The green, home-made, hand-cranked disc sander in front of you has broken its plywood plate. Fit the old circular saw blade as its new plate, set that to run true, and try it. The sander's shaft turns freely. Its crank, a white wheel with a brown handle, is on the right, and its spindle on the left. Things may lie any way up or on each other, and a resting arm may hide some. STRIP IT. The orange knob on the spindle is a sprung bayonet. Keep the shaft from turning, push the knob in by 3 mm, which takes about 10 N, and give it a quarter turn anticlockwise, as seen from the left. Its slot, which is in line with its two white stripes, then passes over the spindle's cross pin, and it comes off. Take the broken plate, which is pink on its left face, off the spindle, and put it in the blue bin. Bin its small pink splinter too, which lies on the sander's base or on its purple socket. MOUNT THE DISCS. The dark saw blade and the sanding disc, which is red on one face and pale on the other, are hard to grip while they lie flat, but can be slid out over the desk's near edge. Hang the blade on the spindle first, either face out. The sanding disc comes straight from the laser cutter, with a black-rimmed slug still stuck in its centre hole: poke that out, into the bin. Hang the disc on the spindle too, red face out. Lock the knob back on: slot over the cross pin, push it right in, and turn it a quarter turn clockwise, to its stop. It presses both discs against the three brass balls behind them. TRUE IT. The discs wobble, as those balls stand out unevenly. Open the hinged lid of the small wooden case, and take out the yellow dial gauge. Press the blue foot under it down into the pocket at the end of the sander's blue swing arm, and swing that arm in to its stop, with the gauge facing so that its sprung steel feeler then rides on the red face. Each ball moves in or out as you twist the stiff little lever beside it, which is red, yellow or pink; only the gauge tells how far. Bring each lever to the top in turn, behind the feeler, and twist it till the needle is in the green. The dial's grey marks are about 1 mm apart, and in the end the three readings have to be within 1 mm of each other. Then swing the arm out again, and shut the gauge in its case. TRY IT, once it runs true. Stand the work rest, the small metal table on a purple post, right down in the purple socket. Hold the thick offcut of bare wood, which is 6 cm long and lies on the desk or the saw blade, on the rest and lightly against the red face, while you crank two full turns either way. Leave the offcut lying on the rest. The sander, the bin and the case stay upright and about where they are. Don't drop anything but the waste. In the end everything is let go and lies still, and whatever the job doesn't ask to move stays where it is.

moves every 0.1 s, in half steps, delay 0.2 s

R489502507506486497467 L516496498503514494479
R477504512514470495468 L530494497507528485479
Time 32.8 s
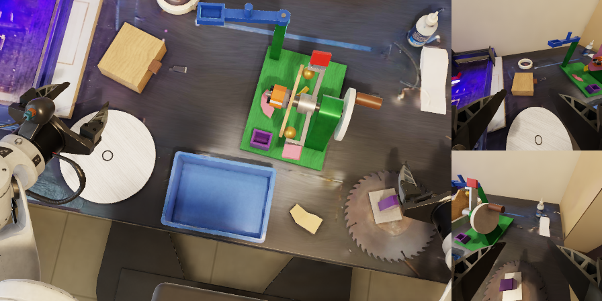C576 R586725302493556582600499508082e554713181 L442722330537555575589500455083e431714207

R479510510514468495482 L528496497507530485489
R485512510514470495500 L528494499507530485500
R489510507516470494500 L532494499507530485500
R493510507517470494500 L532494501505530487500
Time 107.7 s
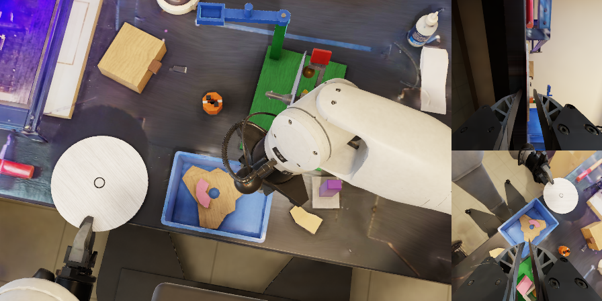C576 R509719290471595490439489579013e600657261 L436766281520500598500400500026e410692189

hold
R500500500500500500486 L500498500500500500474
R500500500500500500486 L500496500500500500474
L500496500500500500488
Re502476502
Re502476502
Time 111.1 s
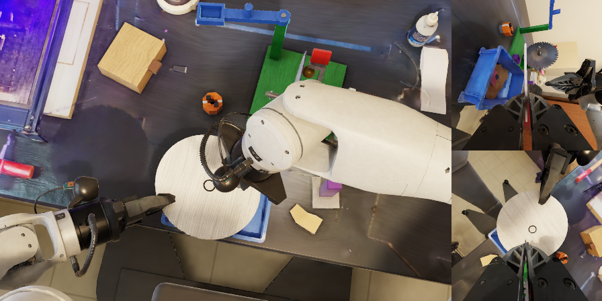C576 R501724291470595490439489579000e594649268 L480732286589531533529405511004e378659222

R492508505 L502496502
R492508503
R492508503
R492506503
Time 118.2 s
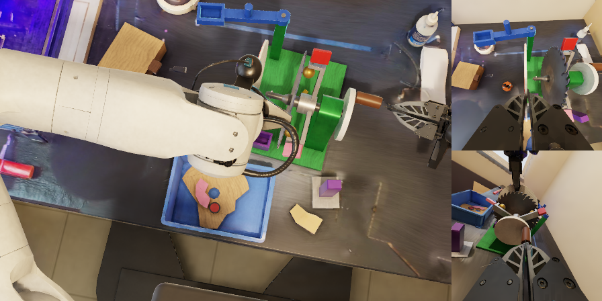C576 R569722324416532543524450583000e615663227 L511716325516588544596497473004e425635300

L505506506502498504496
L503504506
L500504502e510490501
L498502504e506490499
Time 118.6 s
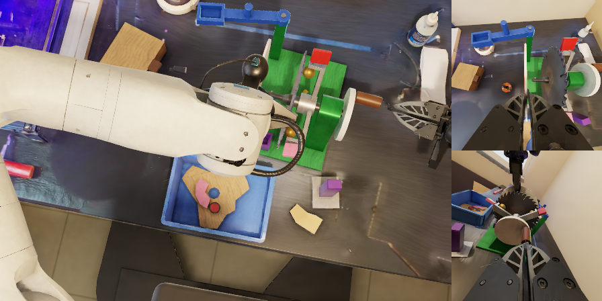C576 R569722324416532543524450583000e615663227 L513717326514588545596499473004e429635301

L498498504
L498498504
hold
hold
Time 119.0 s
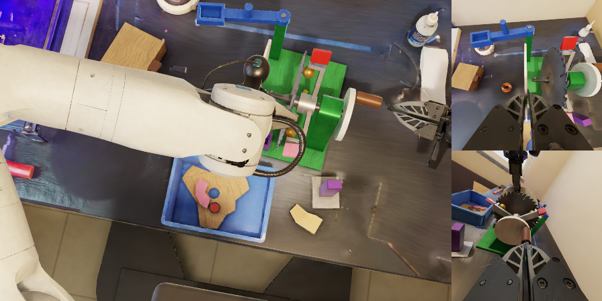C576 R569722324416532543524450583000e615663227 L513717326513588545596499473004e430634301

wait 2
L502502502
L506504501
L510504499
L510504499
L512504499
L512504499
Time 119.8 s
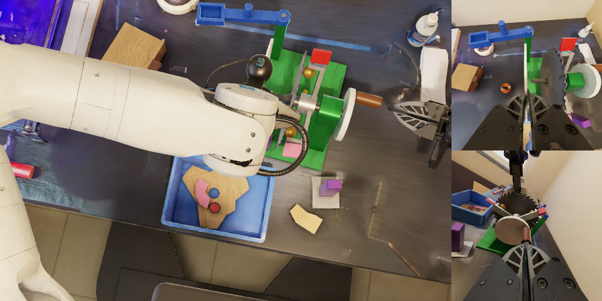C576 R569722324416532543524450583000e615663227 L514718326513588545596500473004e431634301

L512504497
L506504497
L506502497
L510500497
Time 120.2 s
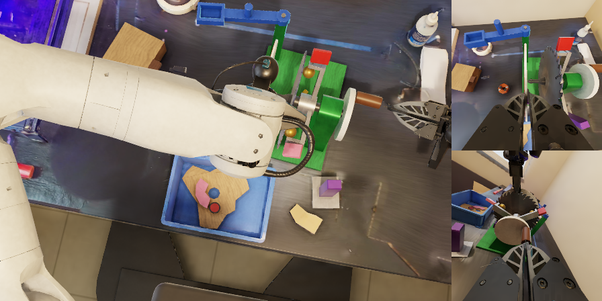C576 R569722324416532543524450583000e615663227 L516719326513588545596500473004e433635302

L512500497
L512500497
L512500497
L512500497
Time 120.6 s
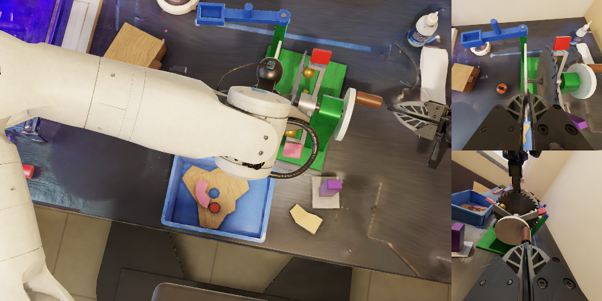C576 R569722324416532543524450583000e615663227 L518719326513588545596500473004e435635302

L512500497
L508500497
L508500497
L510500497
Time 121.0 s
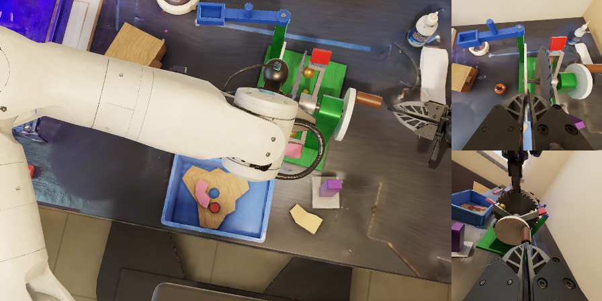C576 R569722324416532543524450583000e615663227 L520719325513588545596500473004e437635302

L512500495
L512500495
L512500497
L512500497
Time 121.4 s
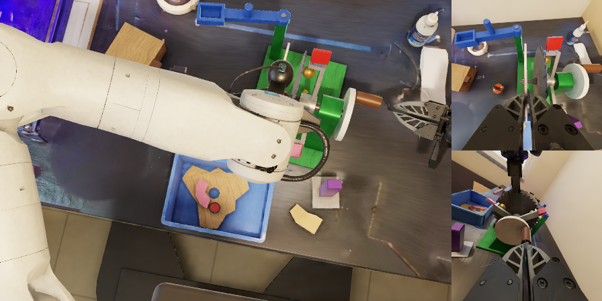C576 R569722324416532543524450583000e615663227 L522719324513588545596500473004e439635303

L512500497
L508500497
hold
hold
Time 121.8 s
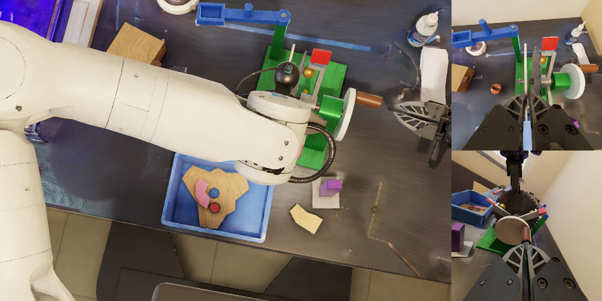C576 R569722324416532543524450583000e615663227 L524719324513588545596500473004e441635303

hold
hold
R500500500500500500540 L502504498500500502514
R500500500500500500540 L504508498500500502509
R500500500500500500528 L498480484498502500506
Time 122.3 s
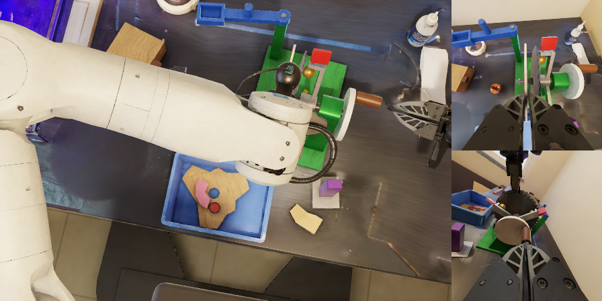C576 R569722324416532543524450583005e615663227 L524719324513588545596500473005e441635303

R500500500500500500508 L491452473
L496450480
L476462482500504498500
L451464477498506500500
